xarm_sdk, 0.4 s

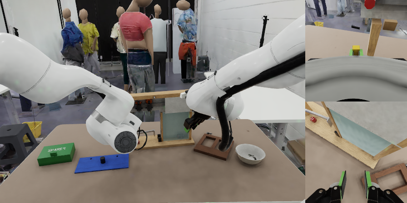R 525 -183 128, 43 33 -84, 60 -80 -1, 40. L 557 142 116, 90 22 -37, 24 -97 1, 16. Camera -268 -27 581, 93 1 -37, -1 -100 -4
right.set_servo_cartesian([525.1, -183.0, 127.6, -179.5, -32.4, 36.5])
right.set_gripper_position(385)
left.set_servo_cartesian([556.6, 141.7, 116.2, 178.7, -68.0, 15.3])
left.set_gripper_position(152)

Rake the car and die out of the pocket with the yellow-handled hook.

right.set_servo_cartesian([525.2, -183.0, 127.9, -179.5, -32.3, 36.5])
right.set_gripper_position(383)
left.set_servo_cartesian([564.8, 90.2, 115.6, 179.3, -67.9, 14.9])
left.set_gripper_position(2)
